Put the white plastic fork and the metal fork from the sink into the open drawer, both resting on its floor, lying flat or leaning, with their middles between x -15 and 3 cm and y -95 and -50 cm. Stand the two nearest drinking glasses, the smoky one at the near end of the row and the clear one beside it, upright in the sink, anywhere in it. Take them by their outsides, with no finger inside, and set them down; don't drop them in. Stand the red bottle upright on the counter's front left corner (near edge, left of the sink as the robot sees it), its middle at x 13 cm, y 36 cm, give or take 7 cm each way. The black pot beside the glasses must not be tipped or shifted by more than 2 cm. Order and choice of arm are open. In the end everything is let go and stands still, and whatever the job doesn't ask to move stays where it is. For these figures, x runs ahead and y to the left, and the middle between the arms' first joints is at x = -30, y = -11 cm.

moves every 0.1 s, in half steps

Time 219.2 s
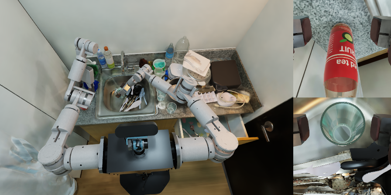C563 R437819430460588526555501584101e556718365 L377777399482594470586501449101e383712361

R517436493502504500500
R529424486502510502500e549478522
R538410479504514502500e558470524
R546400475504516502500
R552396472504518502500
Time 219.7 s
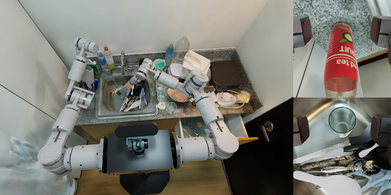C563 R447796424462587532565501576101e569709371 L377777399482594470586501449101e383712361

R556396470504522502500
R557396466504522502500
R569408461502526502500
R579420458502530500500
R590436455500532500500
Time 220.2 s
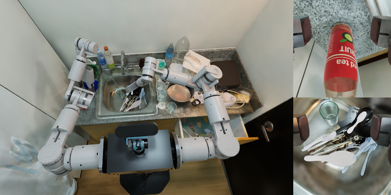C563 R464774414470586541581501558101e579694372 L377777399482594470586501449101e383712361

R596452449498534500500
R602470448496536498500
R602480448494538500500
R604488448494538500500
R602490448494538498500
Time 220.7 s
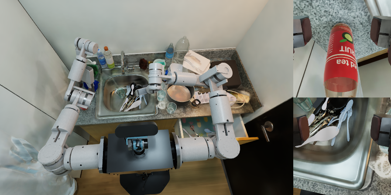C563 R496767397488589544598503521101e587683371 L377777399482594470586501449101e383712361

R602490446494538498500e519466491
R604490446494538500500e525466492
R604490448494538500500
R604490448494538498500
R602494450494540498500
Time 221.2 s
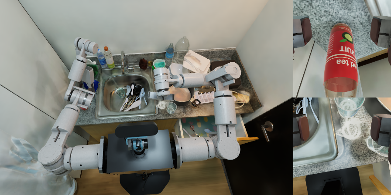C563 R525765382506592539598501482101e593677370 L377777399482594470586501449101e383712361

R602500452496540498500
R587518466500536498500e525484494
R574532481504532496500e516488495
R557534494506526494500
R540538499508522497500
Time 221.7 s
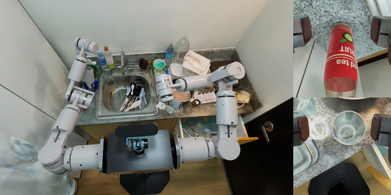C563 R545770375520591537588501452101e596675369 L377777399482594470586501449101e383712361

R526528500506514496500
R516518499502508496500
R506510500e500490496
Re504486494
hold
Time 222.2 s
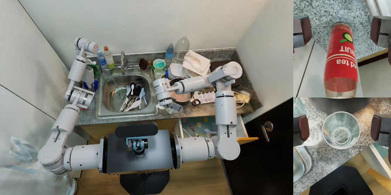C563 R548774375524589538585500447101e595675369 L377777399482594470586501449101e383712361

hold
hold
R502518498
R502536498
R502546498
R502548498e502510504
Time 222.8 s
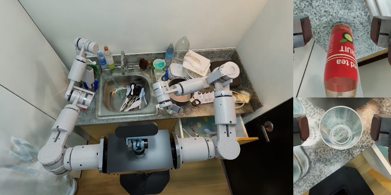C563 R549782375524590538585500447101e594678370 L377777399482594470586501449101e383712361

R502548498e502504502
R504546500
R502538498
R502530498
R500516498
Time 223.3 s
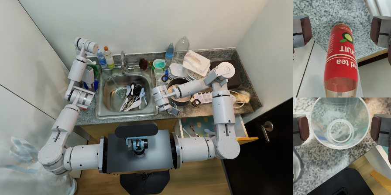C563 R549792375524589538585500447101e593681371 L377777399482594470586501449101e383712361

R500504498e502490498
R500500500500500502467e504484494
R502498502500500502467
hold
hold
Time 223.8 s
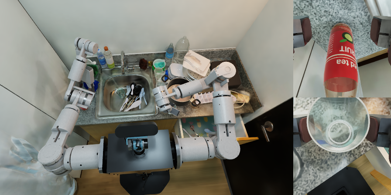C563 R549792375523590538585500447069e594680371 L377777399482594470586501449101e383712361

hold
hold
hold
hold
R500488500
R500476500
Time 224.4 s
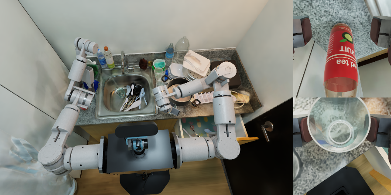C563 R549792375523590537585500447069e594680370 L377777399482594470586501449101e383712361

R500462502e501460486
R498454502e503452482
R500434504
R500418502
R498422502
